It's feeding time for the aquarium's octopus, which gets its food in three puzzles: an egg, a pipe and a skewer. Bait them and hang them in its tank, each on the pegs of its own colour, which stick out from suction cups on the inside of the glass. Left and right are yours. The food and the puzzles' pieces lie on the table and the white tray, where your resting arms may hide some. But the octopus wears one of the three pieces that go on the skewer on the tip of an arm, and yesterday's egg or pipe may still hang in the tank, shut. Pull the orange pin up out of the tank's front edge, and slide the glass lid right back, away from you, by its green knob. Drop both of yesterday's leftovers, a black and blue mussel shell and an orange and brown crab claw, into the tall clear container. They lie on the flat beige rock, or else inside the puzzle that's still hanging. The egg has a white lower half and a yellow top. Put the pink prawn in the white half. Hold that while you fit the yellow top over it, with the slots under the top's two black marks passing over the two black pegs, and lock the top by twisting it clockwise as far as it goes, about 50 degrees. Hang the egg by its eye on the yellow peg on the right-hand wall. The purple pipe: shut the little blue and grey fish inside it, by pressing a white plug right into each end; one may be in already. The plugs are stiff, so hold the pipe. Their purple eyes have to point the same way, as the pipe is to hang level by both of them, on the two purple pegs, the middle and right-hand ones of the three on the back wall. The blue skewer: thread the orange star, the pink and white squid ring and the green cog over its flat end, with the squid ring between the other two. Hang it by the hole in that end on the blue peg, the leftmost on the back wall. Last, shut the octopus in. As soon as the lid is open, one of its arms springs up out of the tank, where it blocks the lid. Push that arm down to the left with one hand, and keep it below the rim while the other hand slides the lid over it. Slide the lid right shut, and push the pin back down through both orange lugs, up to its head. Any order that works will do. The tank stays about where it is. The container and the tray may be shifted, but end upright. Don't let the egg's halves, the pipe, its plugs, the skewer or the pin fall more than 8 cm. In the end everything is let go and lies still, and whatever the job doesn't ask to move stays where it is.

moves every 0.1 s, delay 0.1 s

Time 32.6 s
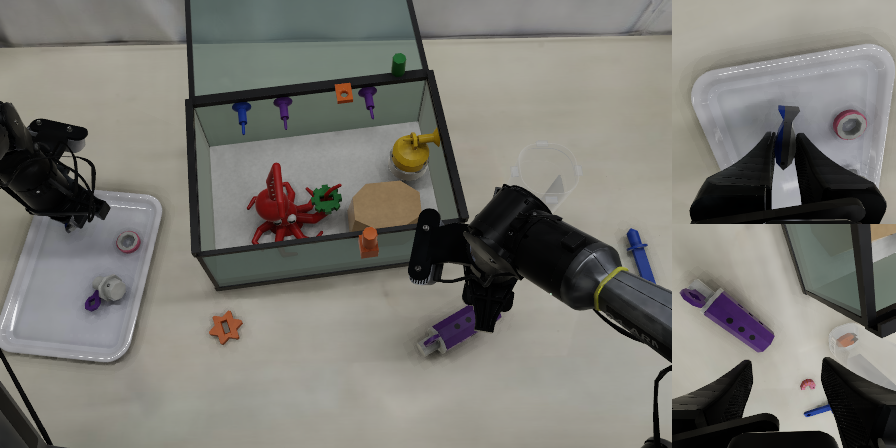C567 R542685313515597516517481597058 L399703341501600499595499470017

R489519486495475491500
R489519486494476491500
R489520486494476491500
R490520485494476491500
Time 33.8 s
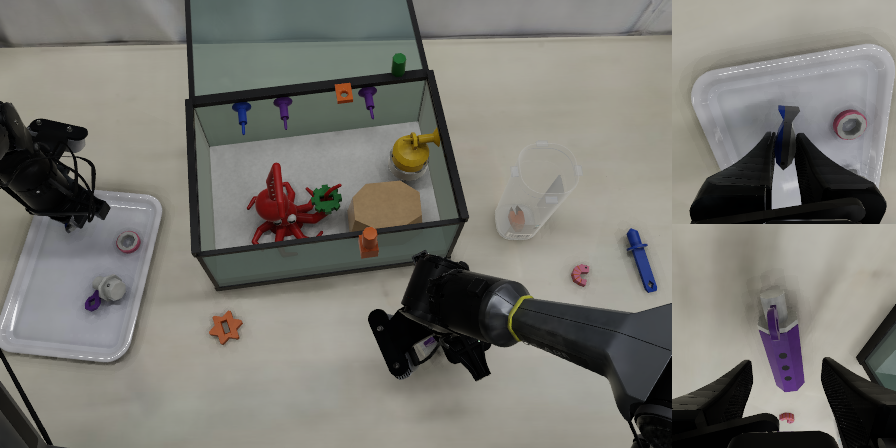C567 R534700301525596513460498592058 L399703341501600499595499470017

R497506495498490497500
R498506495498490496500
R499505496499492497500
R500502498500494497500
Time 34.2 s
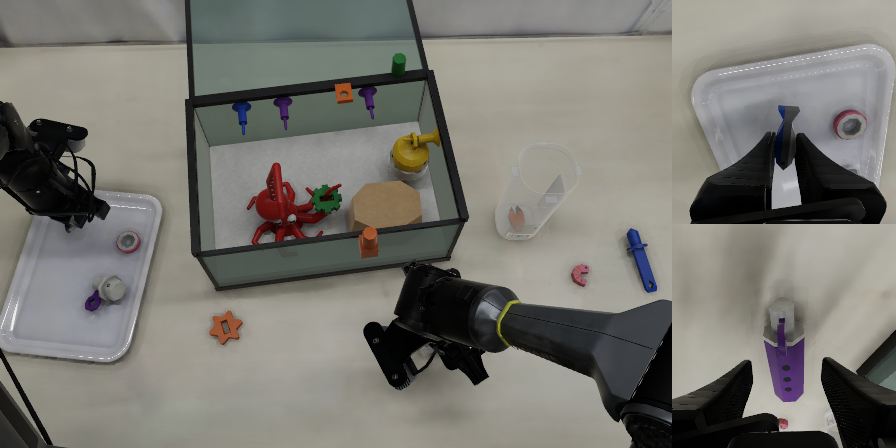C567 R532703300526596513453501588058 L399703341501600499595499470017

R501501499500496498500
R501500500500496498500
R501500500500497498500
R501500500500497498500
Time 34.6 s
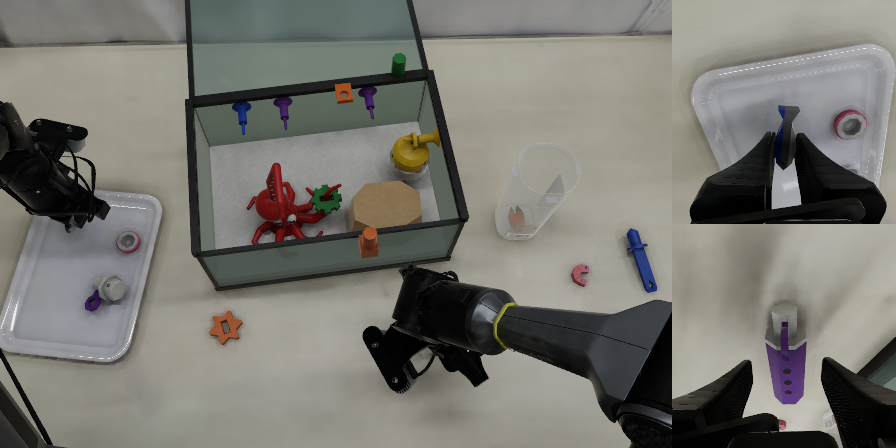C567 R532703300526596513451501587058 L399703341501600499595499470017

hold
hold
hold
hold
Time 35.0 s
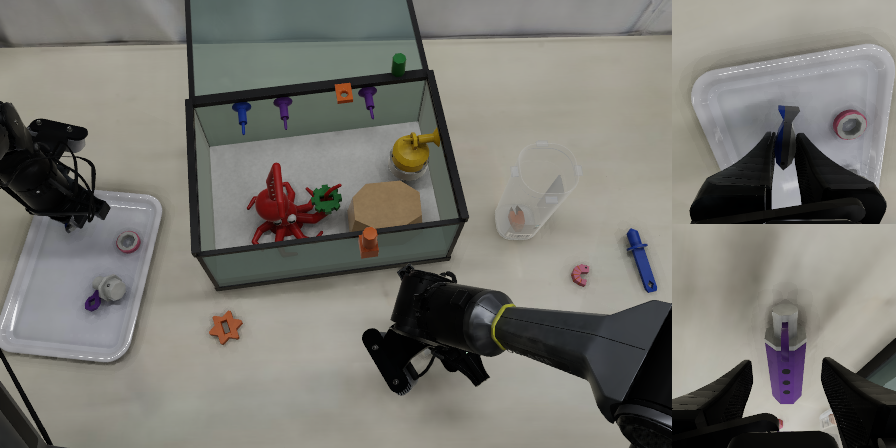C567 R532703300527595514449501586058 L399703341501600499595499470017

hold
R504508501
R506517502
R506523504
R505524506
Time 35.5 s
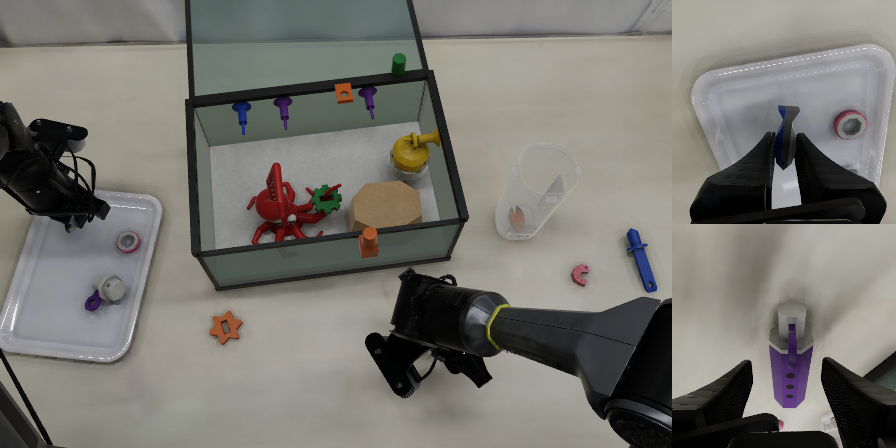C567 R534706299529595513448504585058 L399703341501600499595499470017

R503519506502502502500
R503515505502502502500
R502509504502502502500
R500505503501502502500
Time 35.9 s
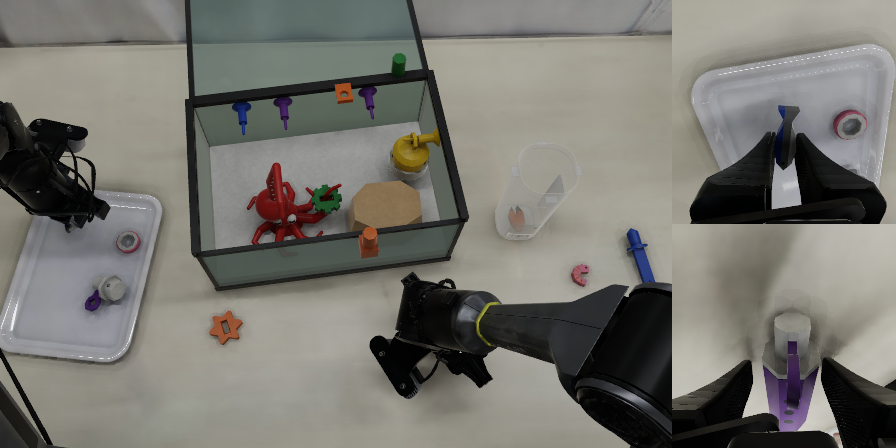C567 R535712300529595514447503585058 L399703341501600499595499470017

R499502502501502502500
R499501502501502502500
R499501502501502502500
R499501502
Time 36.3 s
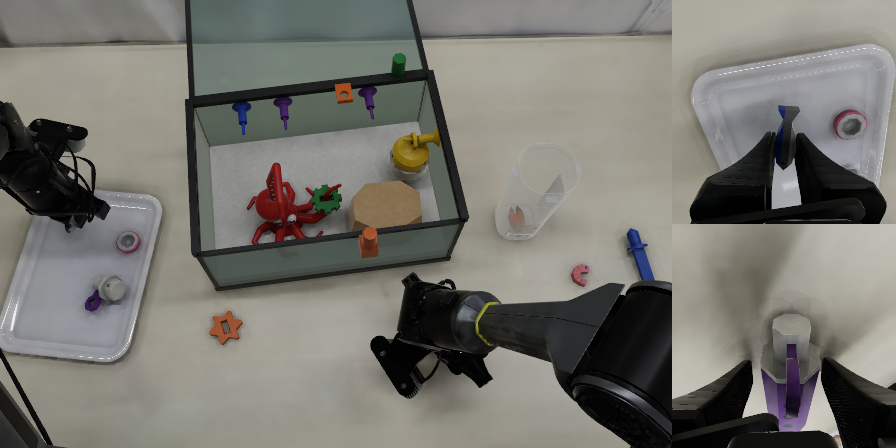C567 R535713301528595515447502585058 L399703341501600499595499470017

R500500501500502501460
R500500501500501501460
R500500501500501501460
R500500500500501501464
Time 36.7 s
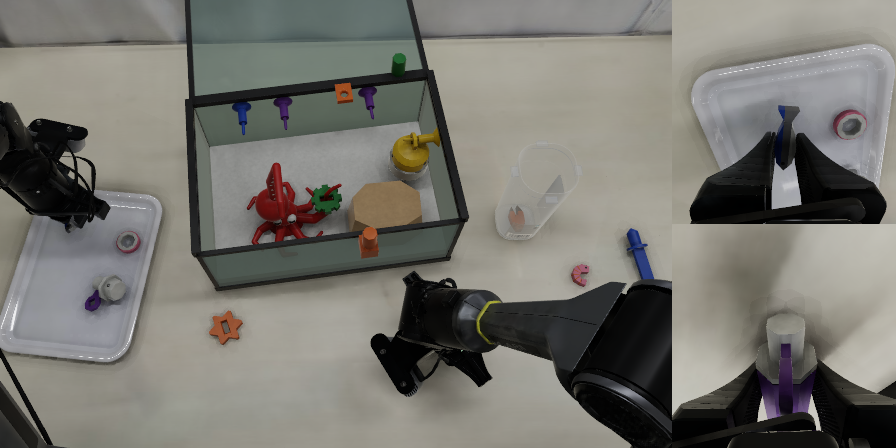C567 R535713301528595515448502586037 L399703341501600499595499470017

R500500500500500500464
R500500500500500500464
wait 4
R500490500
R500480500
R500471499
R500466499
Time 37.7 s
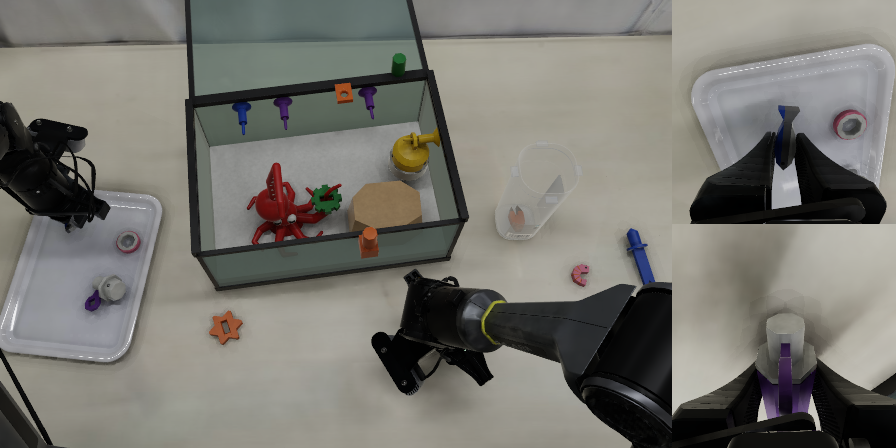C567 R535711301527595515449501586037 L399703341501600499595499470017

R499475501
R498485501
R498491501
R498493501
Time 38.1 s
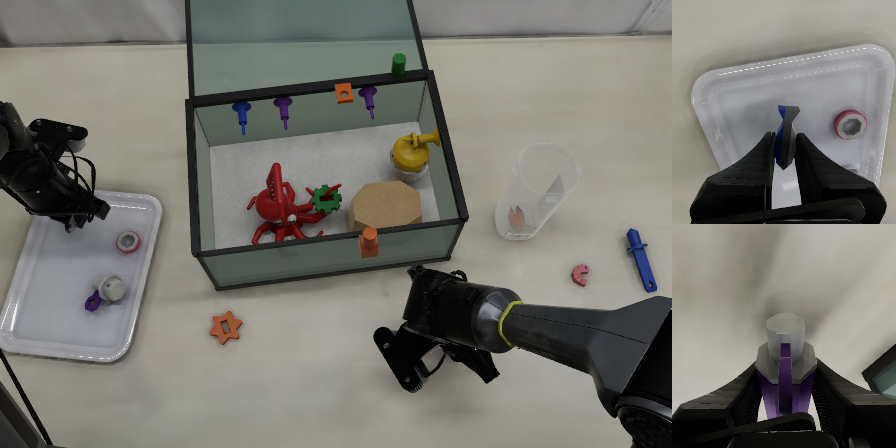C567 R536705301528595514449502586037 L399703341501600499595499470017

R497493501
R497493502
R498495501
R499497501
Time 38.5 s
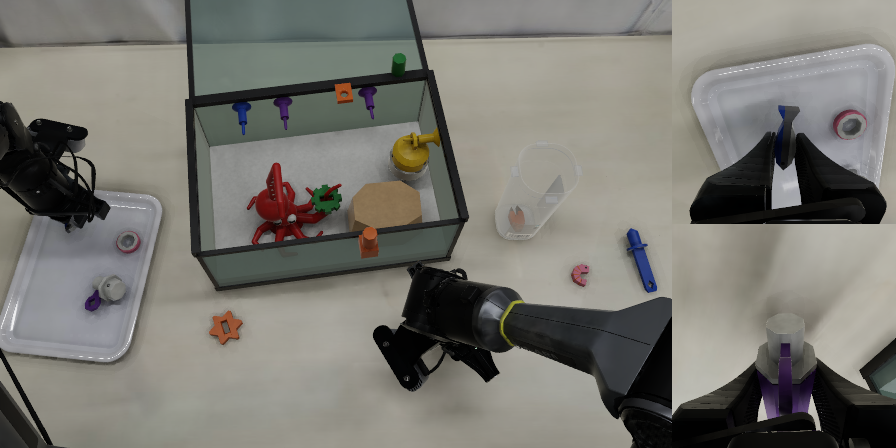C567 R536704301527595515449502586037 L399703341501600499595499470017

hold
hold
hold
hold
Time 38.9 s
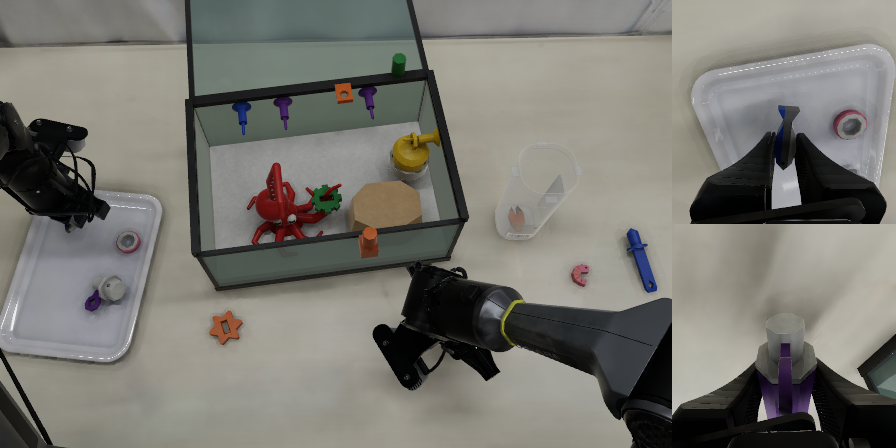C567 R535703301528595515449502586037 L399703341501600499595499470017

R494493502503496500490 L510489500503497501490
R489486504506492500490 L520478499505495502490
R486481506508489500490 L526472499507493502490
R486480508509487500490 L531470498508494502490
R486479508510487500490 L531471498509494501490
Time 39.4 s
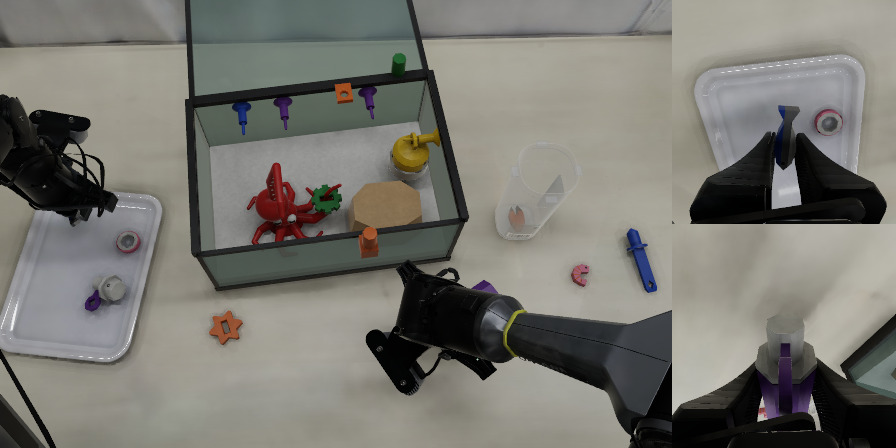C567 R531698302525594523441496580037 L406694341499600505597502476017

R486479508510487499490 L530472498509494501490
R486479509510487499490 L530472498510494501490
R485479509510487499490 L530471498511494500490
R485479509511487499490 L530471498511495500490
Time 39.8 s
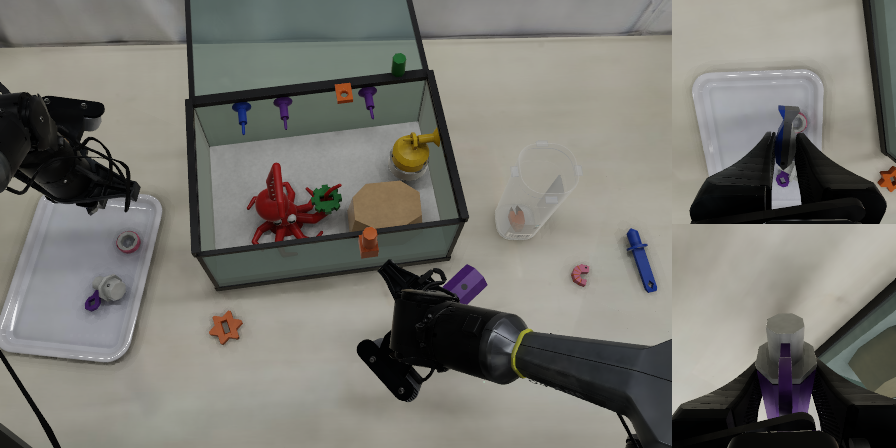C567 R527692304521592534431489571037 L415685340497599514598506483017

R485478509511487499490 L530471498512495499490
R485477509511488498490 L530471498512495499490
R485477509511488498490 L530471498512496498490
R484478510511488498490 L530471499512497497490
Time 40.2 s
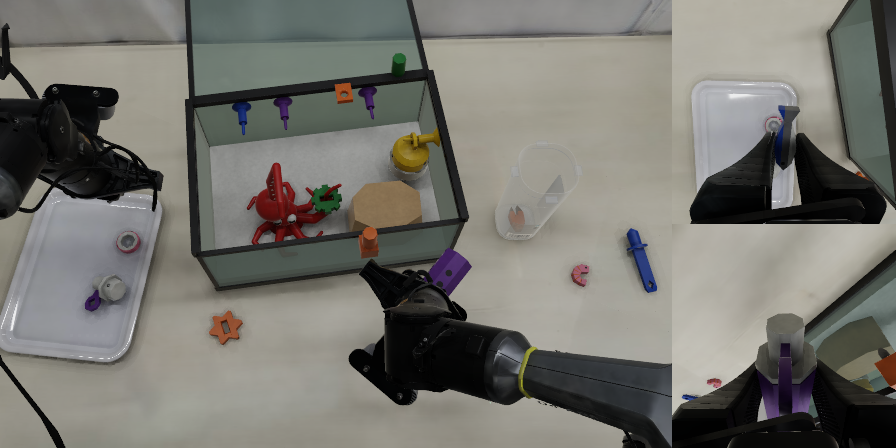C567 R522686306516587546421483559037 L424674340496596527599508489017

R484478510512488498490 L530470498513497497490
R484478510512488498490 L530471498513497496490
R483478511512488497490 L530470498513498496490
R483477511512488497490 L531470498513498495490
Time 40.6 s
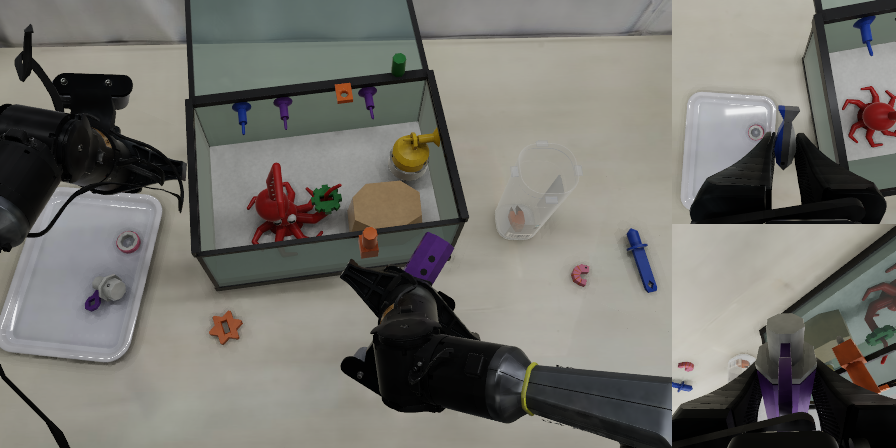C567 R517679308510581558414478546037 L434663339497592540600506494017

R483478511512488497490 L530470498513499495490
R483478511512488496490 L531470498514499494490
R482478511512488496490 L531470498514500493490
R482478510512488496490 L531470499513501493490
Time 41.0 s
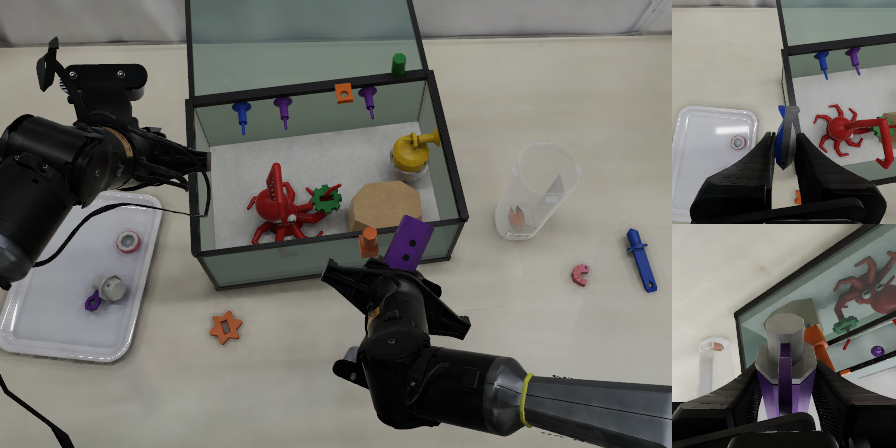C567 R512673311504573568409476532037 L444653338501585553600501496017

R482478510512488495490 L531470499513501493490
R482479510513488495490 L532469499513502492490
R482479511513489494490 L533466499514502492490
R481480511513489494490 L534464500514503492490
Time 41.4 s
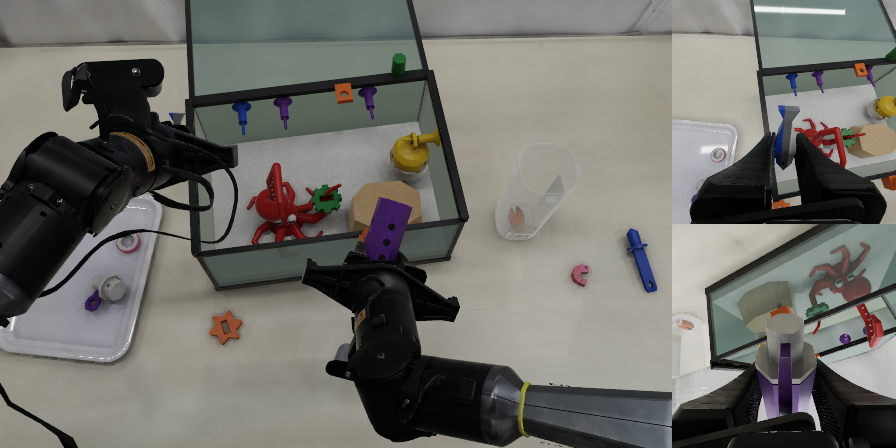C567 R506666313498564576405476518037 L453644337507577563600495495017

R480480511513489493490 L535463500514504492490
R480482510513490493490 L535464500514505492490
R480482510513490493490 L536464500514505492490
R480481510514490493490 L536463499514506492490
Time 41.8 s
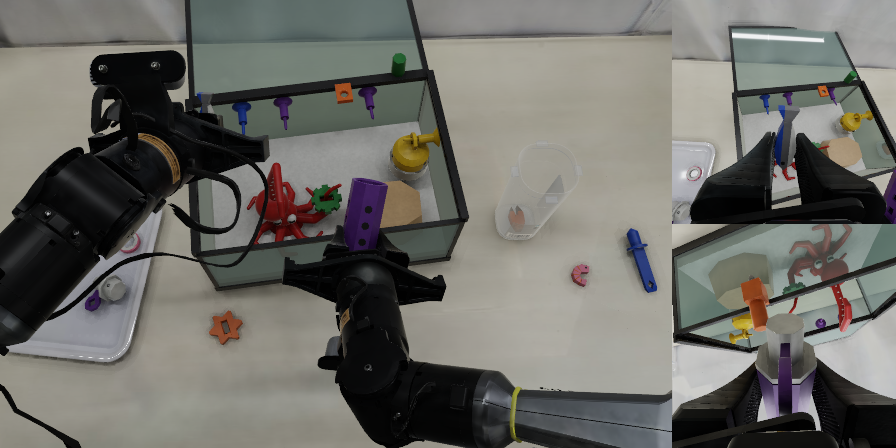C567 R500659316492554584402479504037 L464634336514567573599489491017

R480481510514491493490 L536464499513506492490
R480480510514491492490 L536463498513506491490
R479480509514492492490 L537463498513506491490
R480480509514492493490 L537465498513506492490
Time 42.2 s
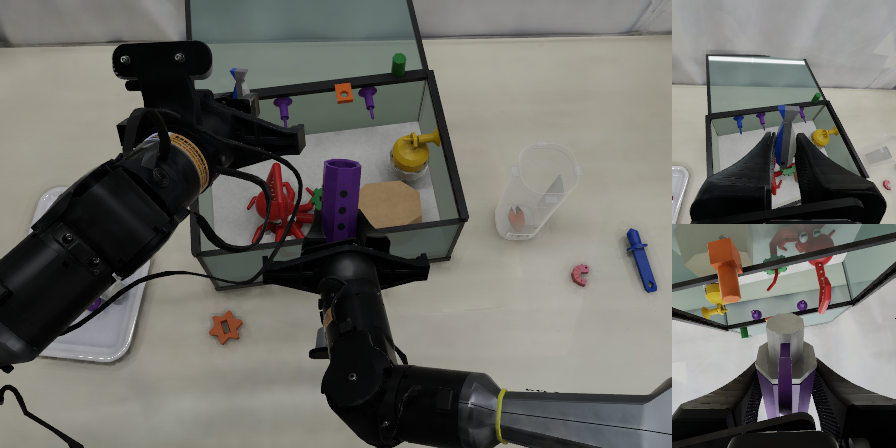C567 R495653319487543589401485492037 L474623336523555580597483484017

R485487506510494495490 L527476499509505494490
R484486507511494495490 L517488501505503497490
R483484507512494494490 L510497502502502499490
R482483508512494494490 L508500502
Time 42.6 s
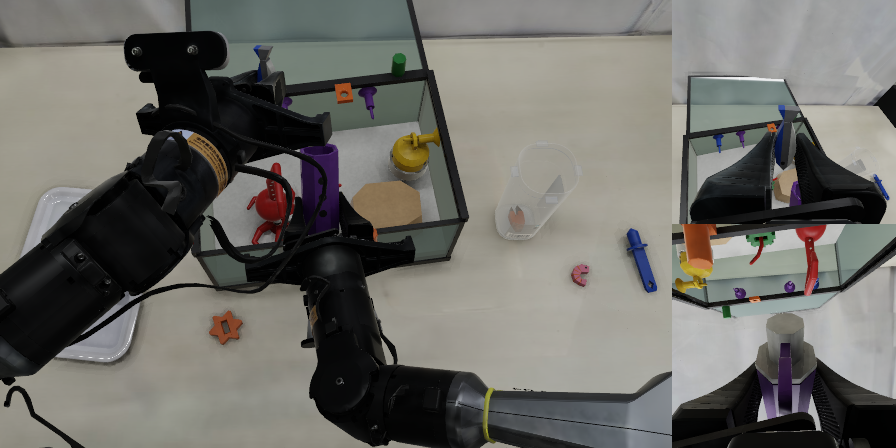C567 R490648321482533593402490485037 L480616335528546584596479479017

R485485507511495495490 L508501502
R490492504507497496490 L508504499
R494497503505498497490 L507507497
R496499502503499498490 L505509496
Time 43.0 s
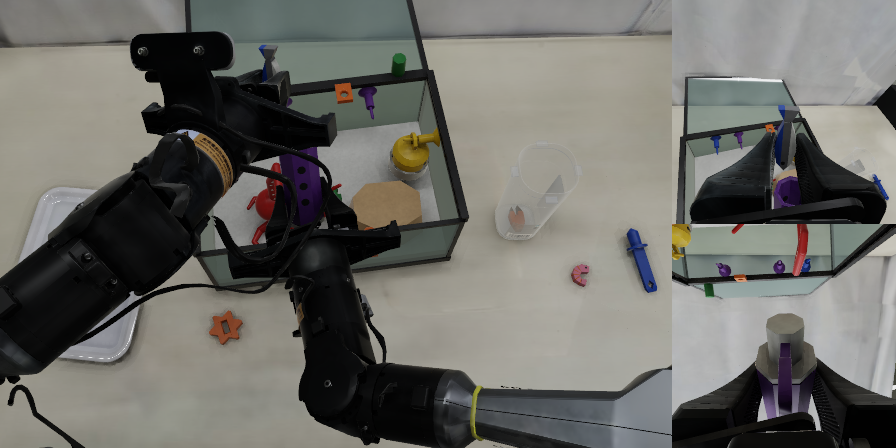C567 R486644322479526594402495479037 L482616335529545584595479478017

R497500502 L503512495
R497501502 L502512495
R497501502 L501510494
R498500502 L500508494
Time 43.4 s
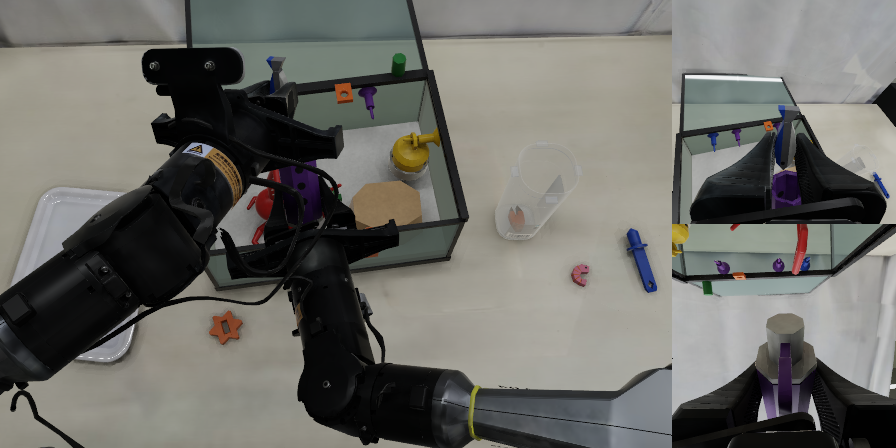C567 R486644322478525594402496478037 L483619334529546584595480478017

L500505496
L499502497
L499500497
L499500497
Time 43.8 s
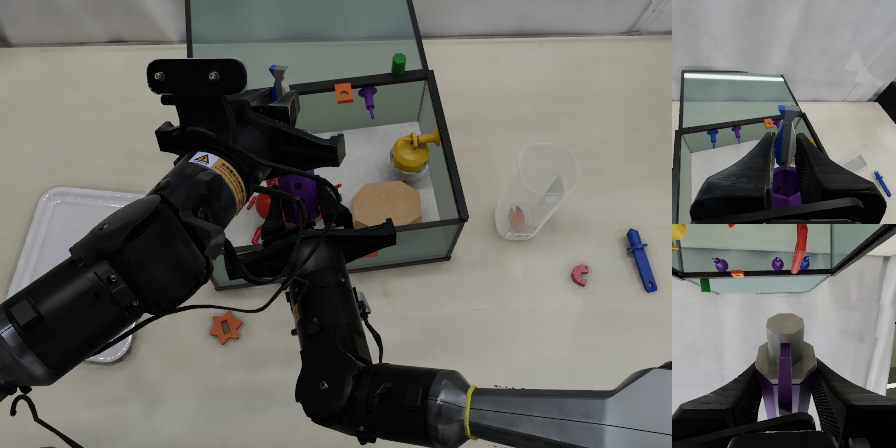C567 R485643323478524595403498478037 L483621334529546584595480478017

L499500497
L499500498
hold
hold
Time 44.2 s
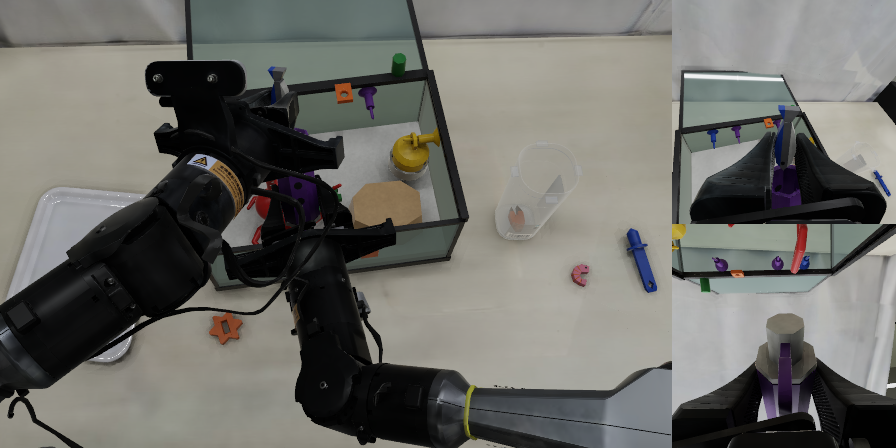C567 R485643323478524595403498478037 L483621333529546584595480478017

hold
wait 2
L502503497
L503506494500501499490
L503507493
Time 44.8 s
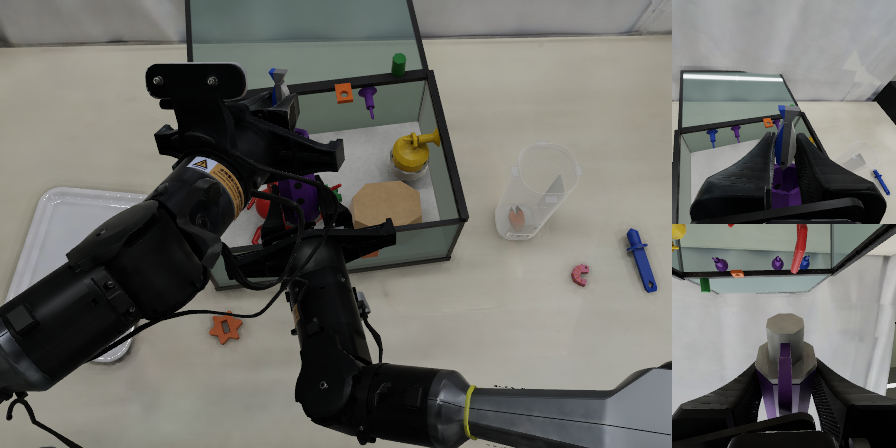C567 R485643323478524595403498478037 L483621333530545584595480477017

L502505496
L502504497
L501505497
L501506496
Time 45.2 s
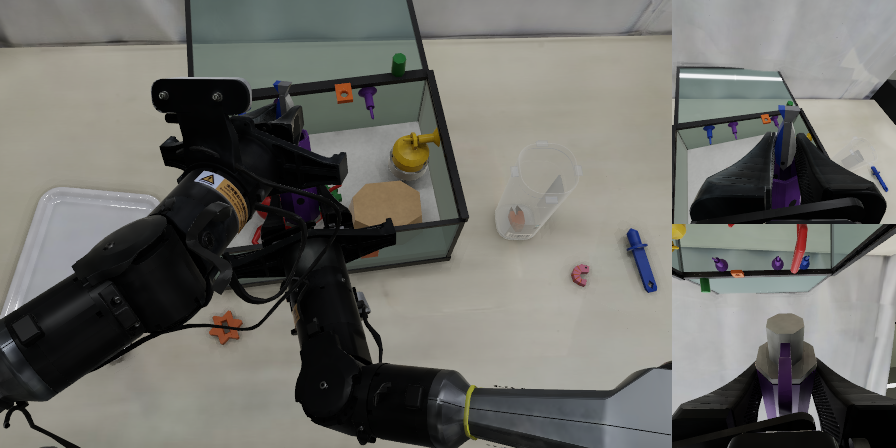C567 R485643323478524595403498478037 L484623331531545584595479477017

L500507496
L500505497
L500502499
hold
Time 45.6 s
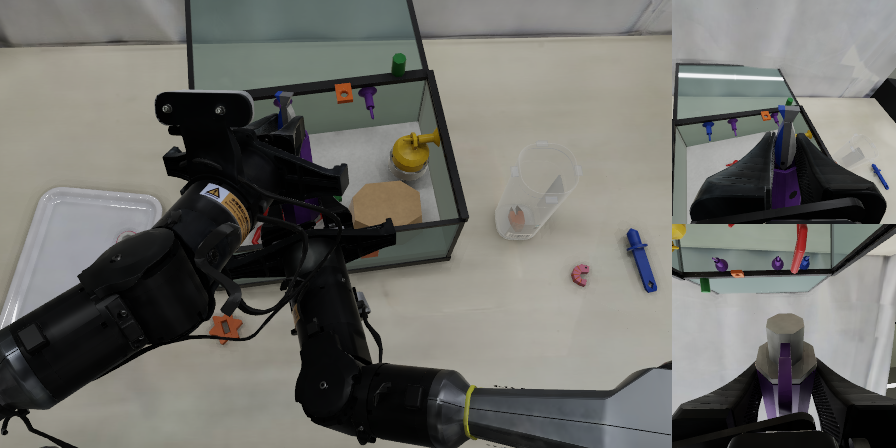C567 R485643323478524595403498478037 L484625330531545584595479477017

hold
L500500500500501500514
L500500500500501500512
L500500500500500500509
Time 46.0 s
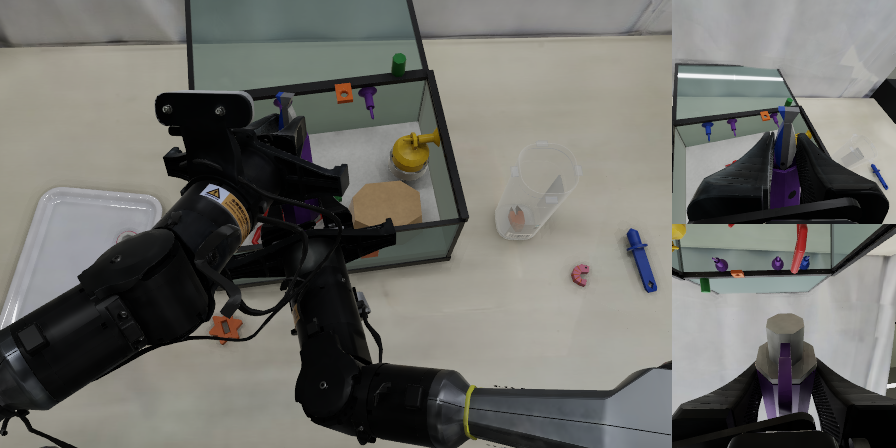C567 R485643323478524595403498478037 L485625330531545584595479476023

hold
L498501501
L498501501
L499501500
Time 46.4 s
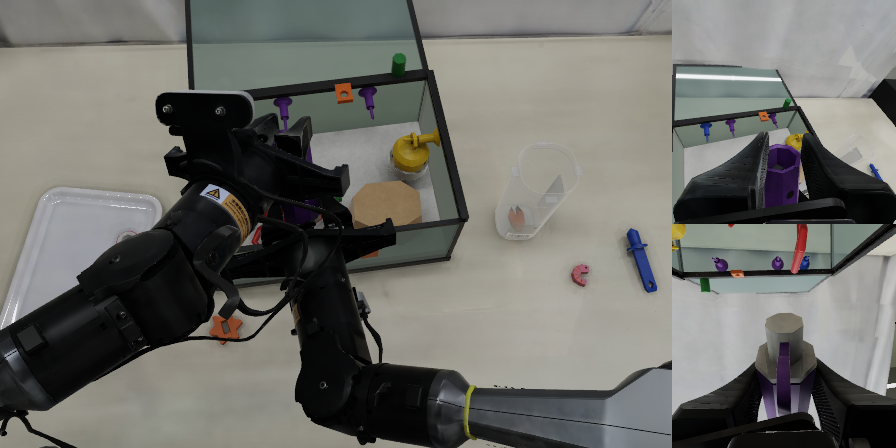C567 R485643323478524595403498478037 L485625330532544584595478476027

hold
hold
hold
hold
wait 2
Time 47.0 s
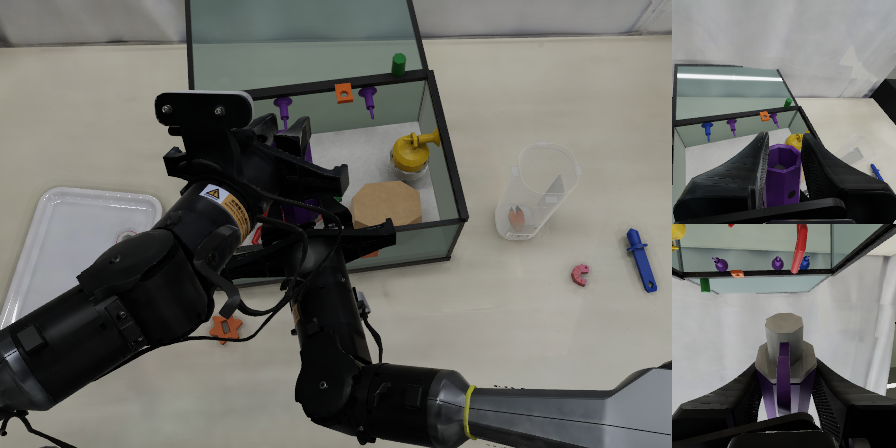C567 R485643323478524595403498478037 L484625330531545584595479476027

hold
L496490496
L491479491
L486482491496497495500
L483489492492493490500
L481499496488490486509
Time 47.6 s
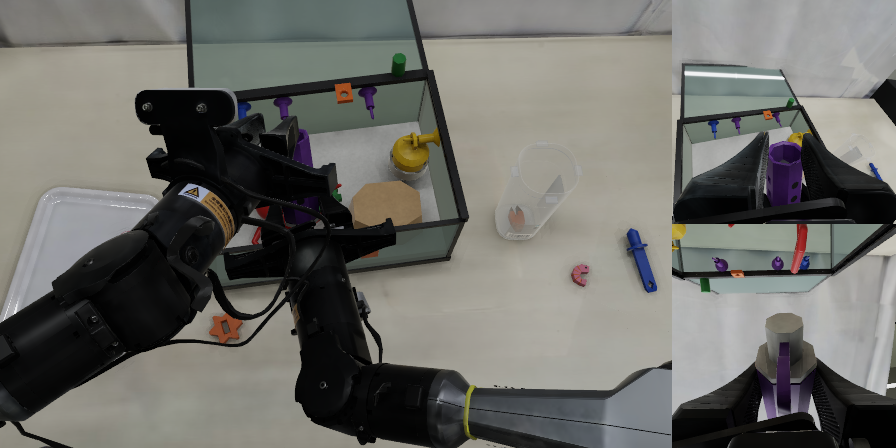C567 R485643323478524595403498478037 L481621327530546583595477479027

L479505500486488485509
L479507501486486484509
L479508501486486484505
L478511501485486485509
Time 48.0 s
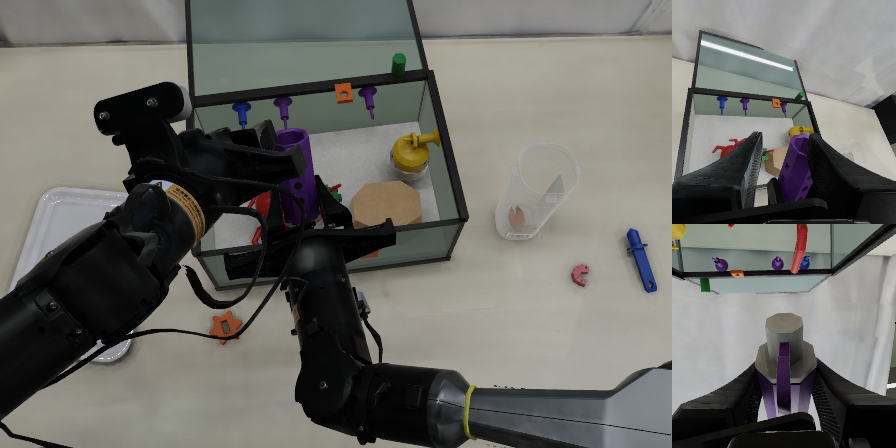C567 R485643323478524595403498478037 L474624327526554580592461497039

L476514501484486487507
L474520500483486489511
L473524499483486491508
L472528498483487493512
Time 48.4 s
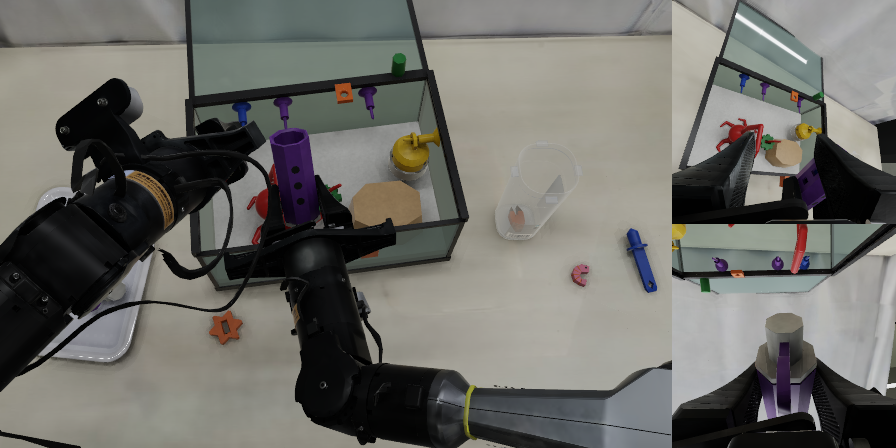C567 R485643323478524595403498478037 L466630327521565573584449521052

L472532498483488494509
L480525498487492496505
L481526498487492497509
L479530498486492498509
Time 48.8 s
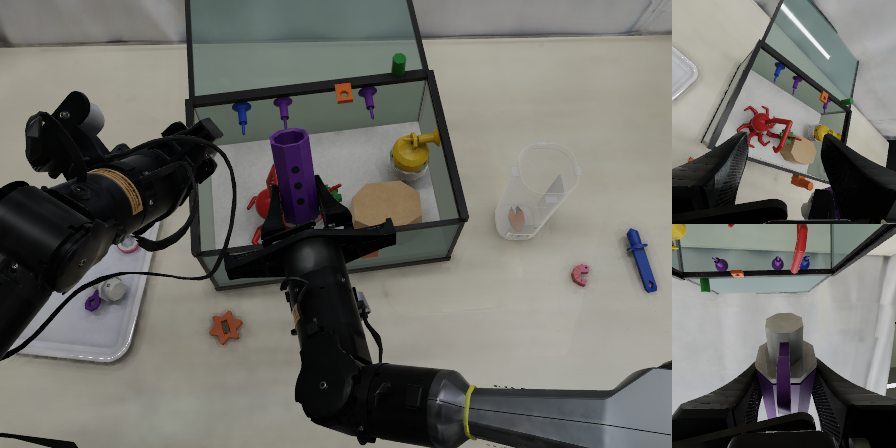C567 R485643323478524595403498478037 L457638326517575564576449541064

L481529499486493499505
L481532498485493499500
L479535498484493498500
L480532498486494498500
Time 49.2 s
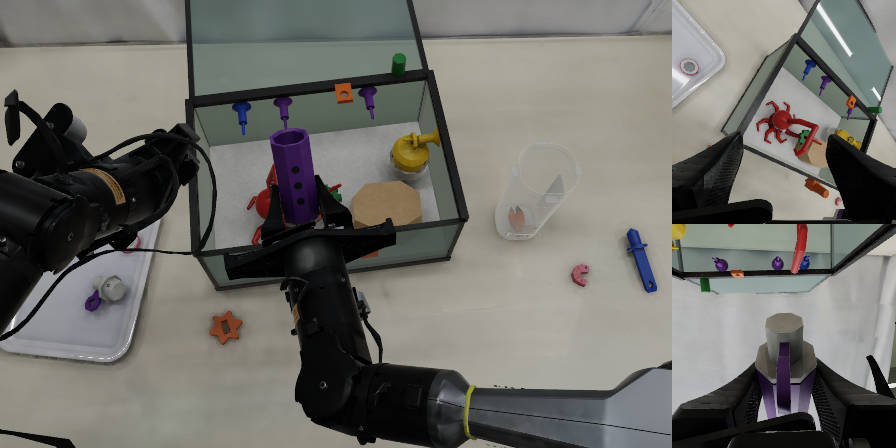C567 R485643323478524595403498478037 L449646325513583554570454555071

L479534497485494498500
L478535497484493498500
L480532497485494498500
L479533496485494497500
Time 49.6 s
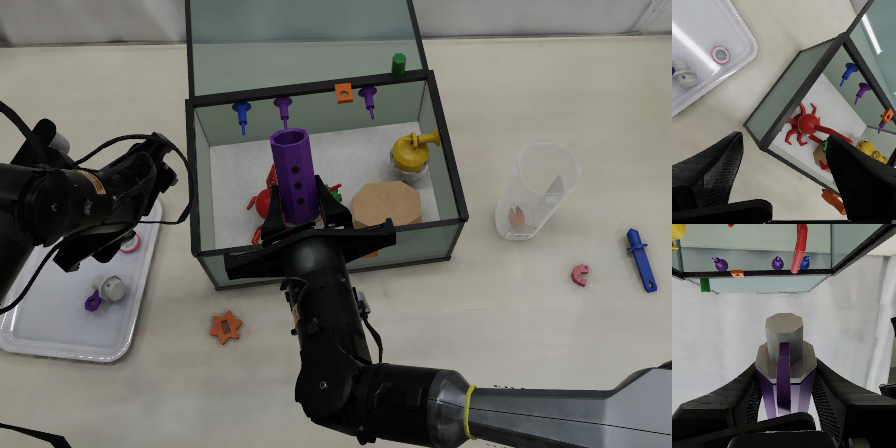C567 R485643323478524595403498478037 L442657324511591540564463567071

L477535496484494496500
L479533496485494496500
L479534495485495496500
L477535495484494495500
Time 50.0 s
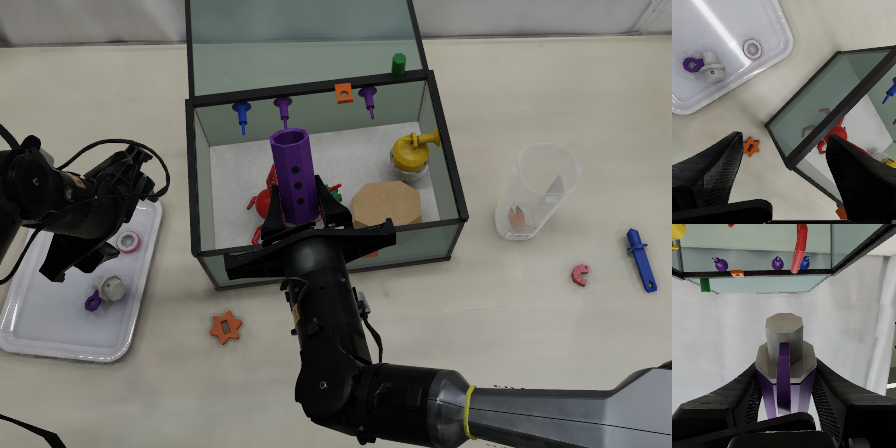C567 R485643323478524595403498478037 L434667323512596526557472577071

L478534495485495495500
L477535494485495494500
L477535494486495494500
L476536493485495493500
